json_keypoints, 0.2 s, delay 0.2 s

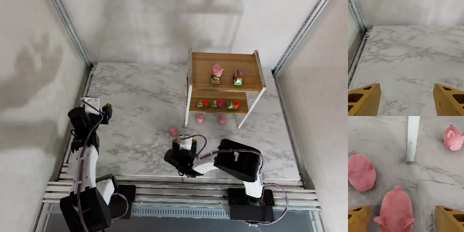R 257 -10 18, 88 0 -48, 2 -100 3, 62. L 336 369 212, 93 -2 -36, -2 -100 0, 49. Camera -127 47 978, 48 0 -88, 3 -100 2
{"right": {"points": [151.9, -10.4, 75.2, 256.5, 30.8, 16.4, 258.0, -51.2, 18.9]}, "left": {"points": [223.9, 371.4, 254.9, 335.0, 333.9, 211.9, 336.6, 403.4, 211.7]}}

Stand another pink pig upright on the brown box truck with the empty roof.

{"right": {"points": [155.0, -5.4, 71.4, 259.3, 38.8, 14.2, 261.5, -43.7, 14.1]}, "left": {"points": [224.0, 371.5, 255.0, 335.0, 333.3, 212.0, 336.8, 403.7, 211.7]}}
